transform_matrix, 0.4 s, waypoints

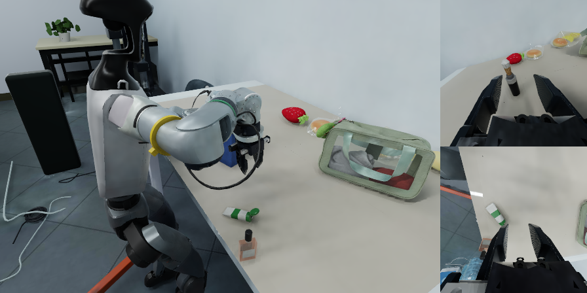R 238 -205 123, 16 7 -99, 98 8 16, 35. L 387 150 107, 100 -4 -3, -5 -97 -24, 53. Camera -60 -638 483, 38 77 -50, 90 -45 0
right matrix: -0.088 0.983 0.159 0.238 0.995 0.079 0.066 -0.205 0.053 0.164 -0.985 0.123; gripper: 0.035
left matrix: 0.024 -0.047 0.999 0.387 -0.238 -0.970 -0.040 0.150 0.971 -0.237 -0.035 0.107; gripper: 0.053

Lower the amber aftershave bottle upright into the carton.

right matrix: 0.217 0.975 -0.046 0.167 0.945 -0.222 -0.241 -0.309 -0.246 0.009 -0.969 0.129; gripper: 0.034
left matrix: 0.203 0.148 0.968 0.399 -0.002 -0.988 0.151 0.156 0.979 -0.033 -0.200 0.047; gripper: 0.052
